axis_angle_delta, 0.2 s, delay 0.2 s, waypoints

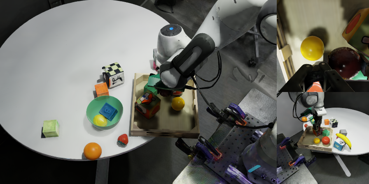R 450 8 114, -4 1 -100, 88 48 -3, 53. Camera 85 590 1110, 37 -42 -83, -75 -66 0

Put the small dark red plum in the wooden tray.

position: -6.6 1.5 -0.3; rotation: -0.28 -0.88 0.38 2.5; gripper: 1.4
